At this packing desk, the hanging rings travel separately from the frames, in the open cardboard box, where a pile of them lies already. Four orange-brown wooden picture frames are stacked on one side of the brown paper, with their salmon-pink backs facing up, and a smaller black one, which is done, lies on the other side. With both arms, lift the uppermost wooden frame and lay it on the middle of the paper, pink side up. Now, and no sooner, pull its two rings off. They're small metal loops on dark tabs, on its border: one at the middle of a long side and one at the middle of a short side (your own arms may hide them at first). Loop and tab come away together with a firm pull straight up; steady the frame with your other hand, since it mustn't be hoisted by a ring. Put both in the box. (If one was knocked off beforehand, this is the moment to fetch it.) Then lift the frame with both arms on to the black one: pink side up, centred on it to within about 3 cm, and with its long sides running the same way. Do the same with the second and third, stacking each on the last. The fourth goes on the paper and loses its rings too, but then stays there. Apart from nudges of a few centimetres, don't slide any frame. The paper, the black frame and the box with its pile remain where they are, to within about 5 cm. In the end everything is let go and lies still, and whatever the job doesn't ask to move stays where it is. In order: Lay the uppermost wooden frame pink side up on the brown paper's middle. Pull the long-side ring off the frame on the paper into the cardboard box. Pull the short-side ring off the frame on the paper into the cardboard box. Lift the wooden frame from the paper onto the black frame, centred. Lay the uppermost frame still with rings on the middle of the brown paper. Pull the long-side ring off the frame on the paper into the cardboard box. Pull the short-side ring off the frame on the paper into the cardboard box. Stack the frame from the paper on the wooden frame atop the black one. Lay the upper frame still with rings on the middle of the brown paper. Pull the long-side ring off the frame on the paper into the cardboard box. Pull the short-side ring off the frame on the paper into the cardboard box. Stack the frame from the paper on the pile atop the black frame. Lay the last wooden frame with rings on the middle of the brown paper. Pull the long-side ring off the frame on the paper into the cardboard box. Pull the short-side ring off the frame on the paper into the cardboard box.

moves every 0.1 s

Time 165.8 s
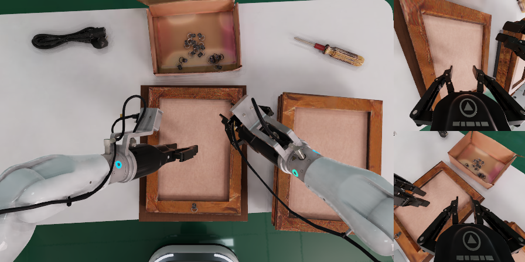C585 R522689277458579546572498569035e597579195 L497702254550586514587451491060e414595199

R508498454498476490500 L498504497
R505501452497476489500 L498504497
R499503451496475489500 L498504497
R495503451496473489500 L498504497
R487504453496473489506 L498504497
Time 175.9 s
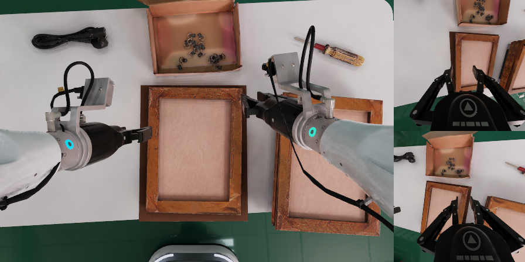C585 R533671283477590537597518516035e587579203 L469674263524596516597475500060e411569207

R502499501
hold
hold
hold
hold
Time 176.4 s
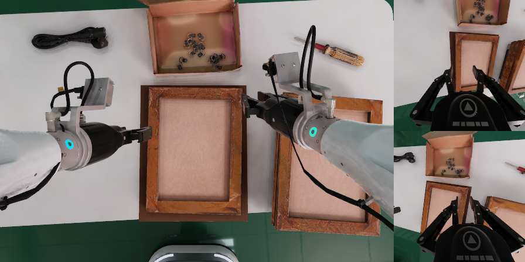C585 R533671283477590537597518516035e587578202 L469674263524596516597475500060e411569207

hold
hold
hold
hold
hold
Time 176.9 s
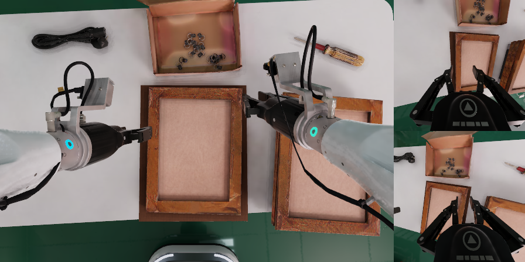C585 R534671283477590537597518516035e587578202 L469674263524596516597475500060e411569207

hold
hold
hold
hold
hold
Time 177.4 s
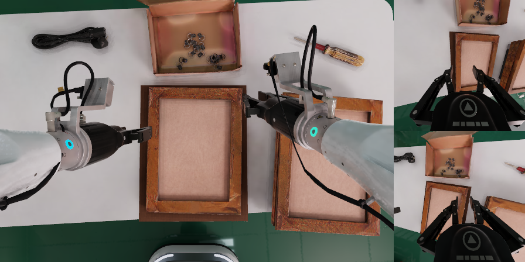C585 R534671283477590537597518516035e587578202 L469674263524596516597475500060e411569207

done
